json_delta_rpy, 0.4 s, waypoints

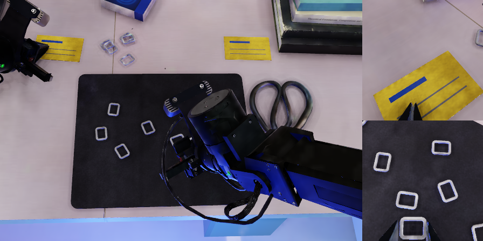R 303 -75 41, 51 27 -82, 49 -87 1, 24. L 515 193 12, 60 -49 -63, -64 -77 -1, 0. Camera 4 -7 703, 46 -7 -89, -4 -100 5

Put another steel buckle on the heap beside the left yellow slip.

{"right": {"position": {"x": 56.8, "y": 32.2, "z": 7.5}, "rotation": {"roll": 0.5, "pitch": 0.5, "yaw": 0.5}, "grip": 0.00}, "left": {"position": {"x": -5.0, "y": 2.6, "z": -8.7}, "rotation": {"roll": 0.6, "pitch": 2.0, "yaw": 0.9}}}
